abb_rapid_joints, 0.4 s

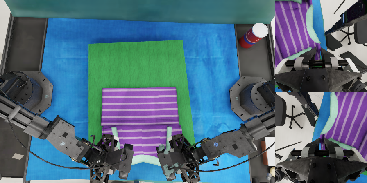R joints 32 7 25 8 31 11, -247 -102 105, -30 35 -89, 93 29 -21, 11. L joints -33 8 23 -1 29 -25, -250 88 110, -27 -41 -87, -96 18 21, 12. Camera -157 33 816, 23 -2 -97, 2 -100 2
T_ROB_R: MoveAbsJ [31.9,7.1,24.6,8.5,31.5,11.1], vmax, fine, tool0;
T_ROB_R: g_MoveTo 11.5;
T_ROB_L: MoveAbsJ [-32.8,8.1,23.2,-0.5,29.5,-24.9], vmax, fine, tool0;
T_ROB_L: g_MoveTo 11.6;

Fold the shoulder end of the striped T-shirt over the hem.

T_ROB_R: MoveAbsJ [28.9,-7.8,25.3,-3.7,36.6,20.9], vmax, fine, tool0;
T_ROB_R: g_MoveTo 0.0;
T_ROB_L: MoveAbsJ [-31.6,-7.3,25.3,14.6,36.0,-37.3], vmax, fine, tool0;
T_ROB_L: g_MoveTo 0.0;
